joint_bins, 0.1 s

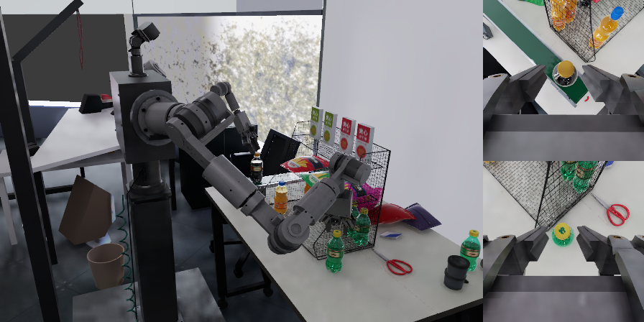R joints 117 -48 -86 -90 61 91 -23, 523 -410 171, 33 33 -89, 71 -71 0, 46. L joints 49 67 -71 -106 -45 99 -8, 529 308 239, 33 -34 -88, -71 -70 1, 54. Camera -236 -1394 862, 35 87 -34, 93 -38 0

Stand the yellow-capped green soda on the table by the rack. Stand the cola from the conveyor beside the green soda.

128 126 127 130 126 126 127 165 129 129 129 130 130 125 129 192
